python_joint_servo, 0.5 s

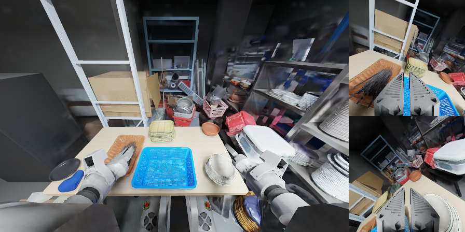R joints -139 20 12 -166 43 -34 1, 221 -257 270, 94 0 -35, -24 -74 -63, 18. L joints 142 -13 -10 -167 -21 30 -6, 212 258 260, 92 0 -38, 14 -94 32, 18. Base. Camera -114 24 683, 84 0 -55, 0 -100 0
right.servo_j([-2.432, 0.356, 0.215, -2.897, 0.753, -0.596, 0.013])
right.gripper.move(0.018)
left.servo_j([2.480, -0.231, -0.171, -2.908, -0.375, 0.522, -0.107])
left.gripper.move(0.018)
base.move(0.000, 0.000, 0.000)

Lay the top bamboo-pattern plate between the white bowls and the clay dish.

right.servo_j([-2.148, 0.255, 0.002, -2.688, 0.981, -0.361, -0.191])
